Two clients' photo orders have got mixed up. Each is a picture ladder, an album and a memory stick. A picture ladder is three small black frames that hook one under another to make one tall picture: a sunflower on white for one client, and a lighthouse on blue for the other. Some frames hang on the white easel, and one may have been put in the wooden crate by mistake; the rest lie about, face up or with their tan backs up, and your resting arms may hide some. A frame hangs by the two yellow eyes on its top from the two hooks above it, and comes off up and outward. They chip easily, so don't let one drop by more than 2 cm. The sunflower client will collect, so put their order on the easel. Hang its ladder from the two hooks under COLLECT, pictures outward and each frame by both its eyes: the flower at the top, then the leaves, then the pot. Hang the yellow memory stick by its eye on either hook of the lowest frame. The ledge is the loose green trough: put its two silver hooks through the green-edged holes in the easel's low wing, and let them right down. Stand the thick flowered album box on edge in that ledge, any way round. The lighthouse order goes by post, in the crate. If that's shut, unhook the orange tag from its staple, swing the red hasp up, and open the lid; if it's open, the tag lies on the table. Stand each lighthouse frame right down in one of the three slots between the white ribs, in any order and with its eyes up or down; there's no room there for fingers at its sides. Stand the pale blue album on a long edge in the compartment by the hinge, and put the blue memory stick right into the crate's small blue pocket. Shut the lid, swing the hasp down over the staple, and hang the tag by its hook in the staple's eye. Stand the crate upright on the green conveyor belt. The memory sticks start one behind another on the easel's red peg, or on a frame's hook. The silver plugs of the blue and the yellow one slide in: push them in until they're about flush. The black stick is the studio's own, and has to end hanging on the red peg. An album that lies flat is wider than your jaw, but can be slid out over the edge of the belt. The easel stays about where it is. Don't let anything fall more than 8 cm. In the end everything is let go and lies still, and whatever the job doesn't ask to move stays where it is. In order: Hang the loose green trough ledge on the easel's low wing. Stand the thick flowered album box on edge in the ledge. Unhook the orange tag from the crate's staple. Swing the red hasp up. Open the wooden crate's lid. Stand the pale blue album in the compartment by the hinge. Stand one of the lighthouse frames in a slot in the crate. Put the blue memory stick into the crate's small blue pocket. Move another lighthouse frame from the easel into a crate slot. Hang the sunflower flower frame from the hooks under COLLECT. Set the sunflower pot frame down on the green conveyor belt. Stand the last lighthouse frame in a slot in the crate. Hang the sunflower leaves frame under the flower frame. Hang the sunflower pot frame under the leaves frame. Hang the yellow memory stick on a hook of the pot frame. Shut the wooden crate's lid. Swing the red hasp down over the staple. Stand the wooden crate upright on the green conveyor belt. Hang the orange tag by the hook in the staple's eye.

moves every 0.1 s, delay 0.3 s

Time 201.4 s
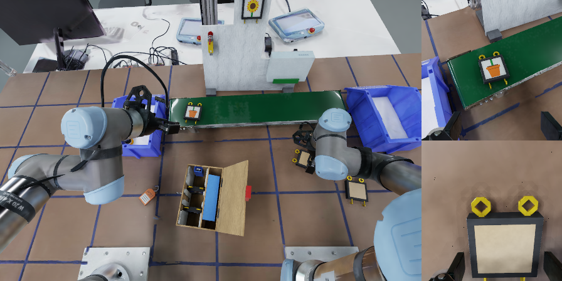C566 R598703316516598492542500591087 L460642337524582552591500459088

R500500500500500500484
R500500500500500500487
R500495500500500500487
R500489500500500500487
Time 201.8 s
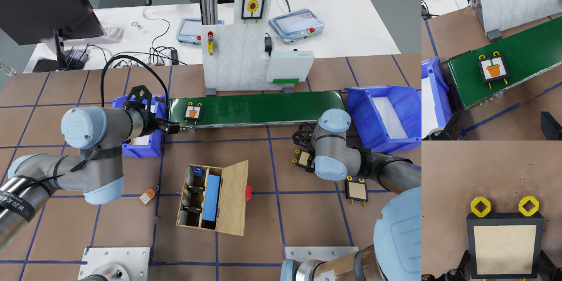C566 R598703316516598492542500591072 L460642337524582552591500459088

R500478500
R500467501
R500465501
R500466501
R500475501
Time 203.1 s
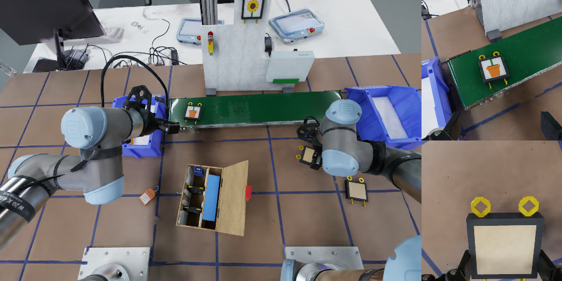C566 R598692316516598492542500591072 L460642337524582552591500459088

hold
hold
hold
hold
hold
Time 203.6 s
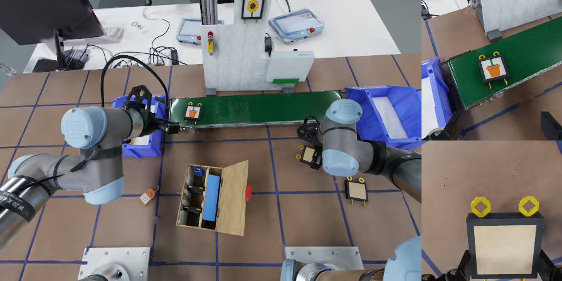C566 R598691316516598493542500591072 L460642337524582552591500459088

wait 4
R495494501498500504490 L508497499500501497500
R491488501496500507490 L516495497500501493500
R479472503491499517490 L537490493500503484500
R469458505486499525490 L556485489500504476500
R456442506481498536490 L577479484500506467500
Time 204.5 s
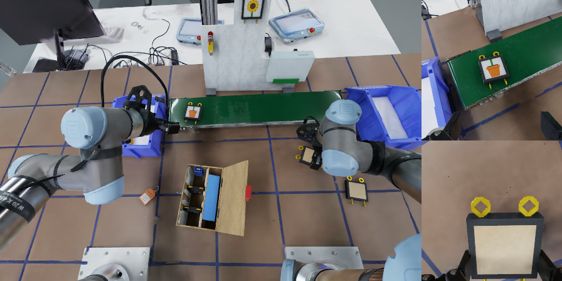C566 R598692315515598492542501591072 L460641336525582552591499458088

R446429507477498544490 L592475481500508460500
R440420508474498549490 L601473479500509455500
R436414508473498552490 L607471477500510453500
R435411509472498554490 L609469476500510452500
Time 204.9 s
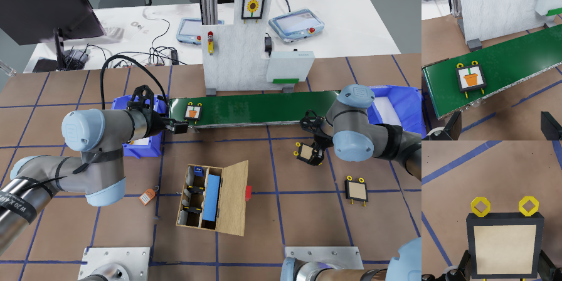C566 R591684316497598481539519590072 L472638334540576551588483456088

R434409509472499554490 L610469474500510451500
R434408510471499555490 L606470474500510453500
R435408511471499555490 L602472473499510454500
R440413511473499551490 L591477479500509462500
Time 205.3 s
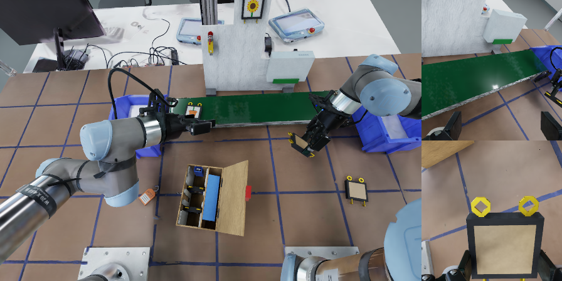C566 R576665318458582460521551583072 L497631330569554548572452450088

R444419511475499548490 L580483485499508469500
R455434510479499538490 L565492493500506480500
R464448509484500530490 L552497500500504488500
R477466507489500520490 L535500502500502493500
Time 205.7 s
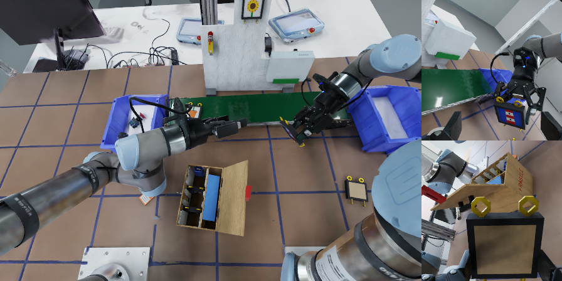C566 R560644320430544444491573568072 L521624325587525542546429446088

R486479505493500512490 L522501503500501497500
R493489503497500507490 L512501502
R497495502498500503490 L506501501
R499498501 L503501500
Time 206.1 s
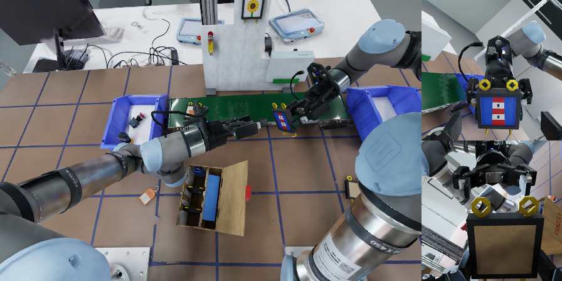C566 R551631322422515439470576557072 L535622324591513538534424445088

hold
hold
hold
hold
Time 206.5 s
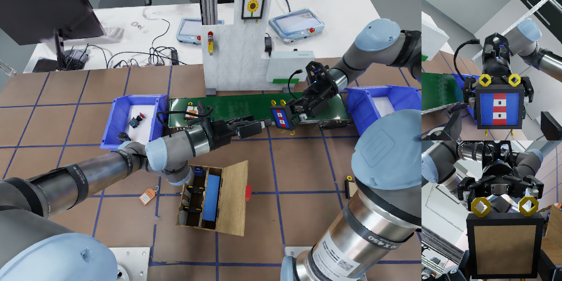C566 R550629323421510439467576555072 L537622324592512538533424445088

hold
R499502500504501500490 L499498500496499503500
R497503500508502500490 L499496500493498507500
R494506500517505499490 L498492500484496516487
R492508500525507499490 L497488499477495525487
R489512500536510498490 L495484497469493534475
R487515500544512498490 L495483497465492537475
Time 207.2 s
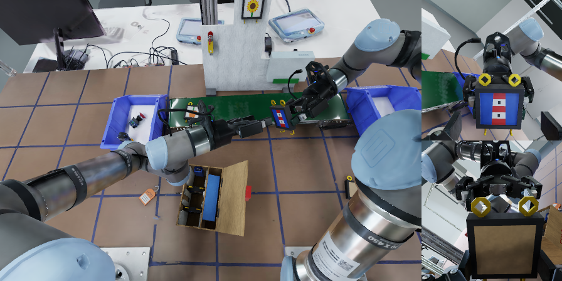C566 R549629323421511440467575557072 L537622325591516539536423447088

R489512500536510498490 L493484494469493534487
R488513501540510498490 L492482491465492538476
R487514501542511498490 L490478490461492542487
R487515501543511498490 L490477489460491544478
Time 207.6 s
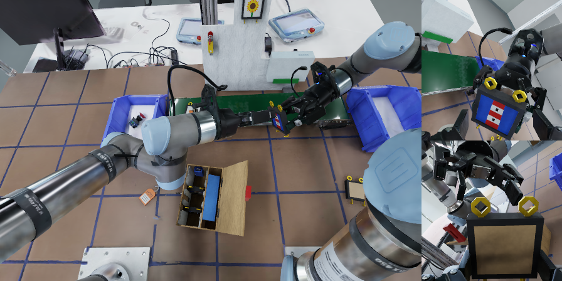C566 R547632323417527451473558577072 L537620326583542537554424465069

R487515501543512498490 L489475488458491545479
R489512501536510499490 L491482488463492541489
R491509501530508499490 L494492489467493536490
R494505500520505499490 L498503490475495527500
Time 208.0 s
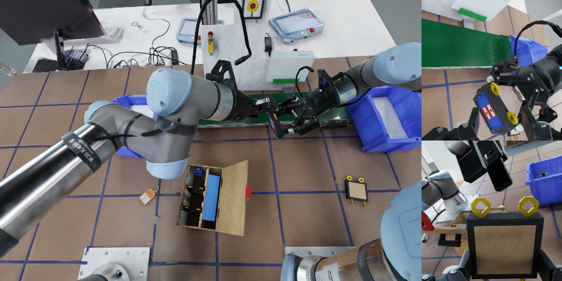C566 R544635323415541467481533592072 L536617326568568529573434484051

R497503500512503499490 L502514492484497518500
R498501500507502500490 L503515495491498510500
R499501500503501500490 L503512497496499505500
R500500500 L502507498498500503500
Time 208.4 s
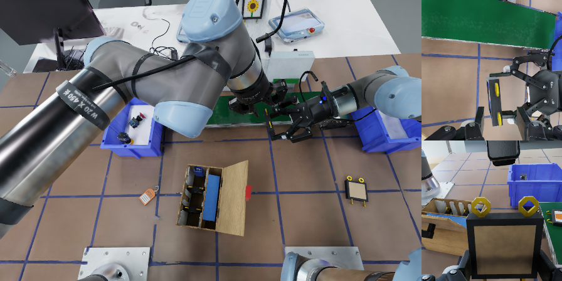C566 R541638323414549488489504599072 L535614324540591508591459506041

L501504499
hold
hold
hold
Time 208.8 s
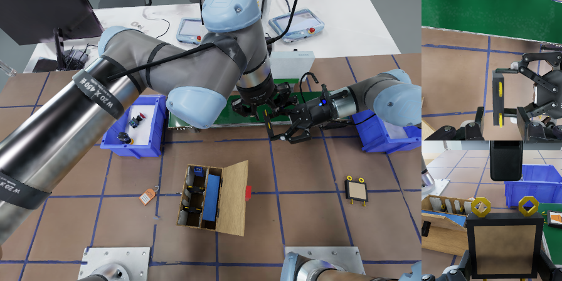C566 R541638323414550491490500599072 L536617323534594504594466509041

hold
hold
hold
L502505501
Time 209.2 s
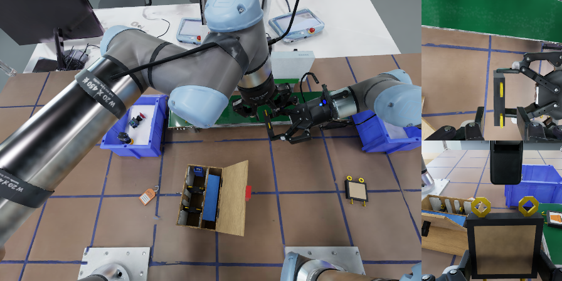C566 R541638323414550492490499600072 L536618323533594503594467509041

L504511501
L508520502
L510527502
L511529502
L510529502
L509524501
L507519501
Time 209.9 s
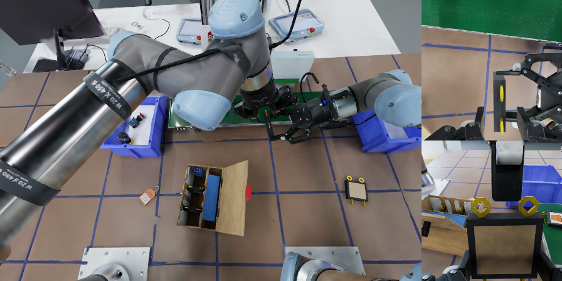C566 R541638323414550492490500600072 L538622323533594503594467509041

L504513501
L503508500
L501505500500500501464
L501503500500500501464
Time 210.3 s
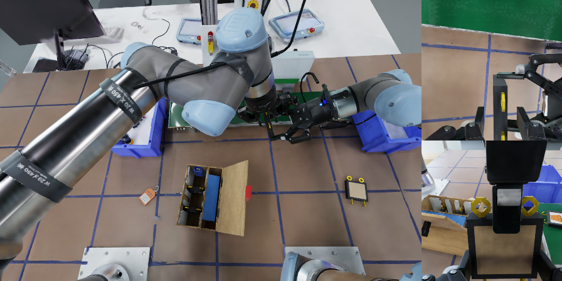C566 R541638323414550492490500600072 L540627324533594503594467509041

L500502500500500501464
hold
L500500500500499500478
L500500500500499500488
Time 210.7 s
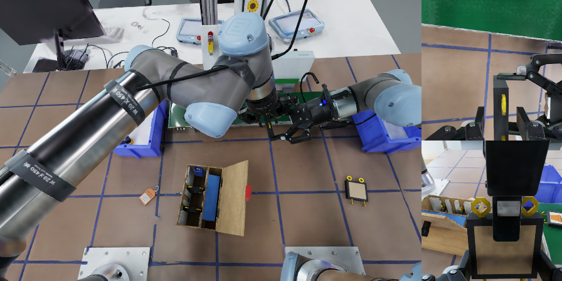C566 R541638323414550492490500600072 L540629324533594503594467509033

L500500500500500500488
R500500499500500500515 L500500500500500500488
R500500499500500500515
R500500499500500500515
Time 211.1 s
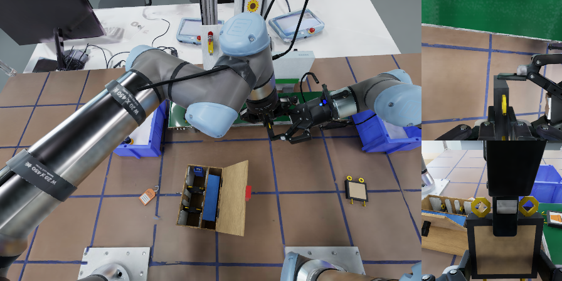C566 R541638323414550492490500599072 L540629324532595503594467509016

R500500499500500500515
R507496500500500500512
R514492501
R529484503
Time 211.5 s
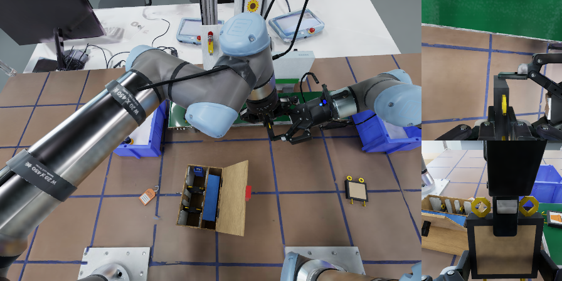C566 R541638323414550492490500599081 L540629324532595503594467509016

R542476505
R553479502497505497500
R561484498494510494500
R564499490488519489500 L493499497500497500490
